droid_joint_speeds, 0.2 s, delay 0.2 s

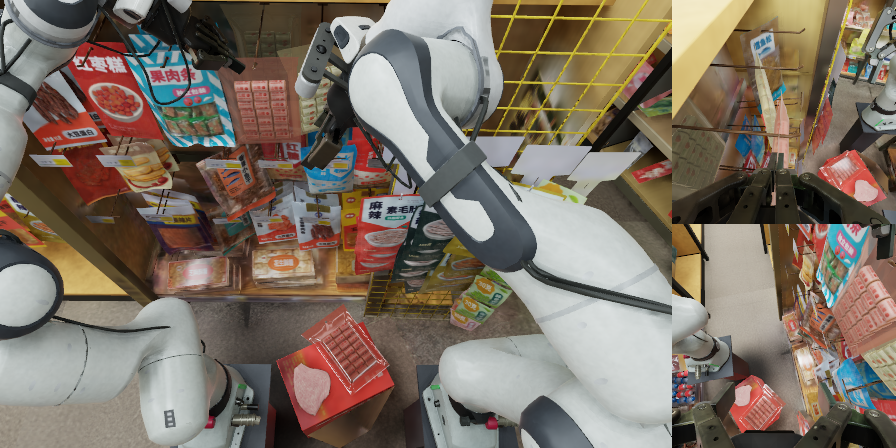R joints 5 -33 21 -112 35 99 -53, 319 54 1154, 10 49 -87, 98 -20 0, 88. L joints -72 -30 61 -96 -17 94 72, 503 203 1170, 5 -71 -71, -100 -9 2, 3. Camera -152 18 1682, 51 -1 -86, 0 -100 1

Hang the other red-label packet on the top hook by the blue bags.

[0.00, 0.00, 0.00, 0.00, 0.00, 0.00, 0.00, 0.00, 0.06, -0.08, -0.05, -0.06, -0.02, 0.06, -0.02, 0.85]
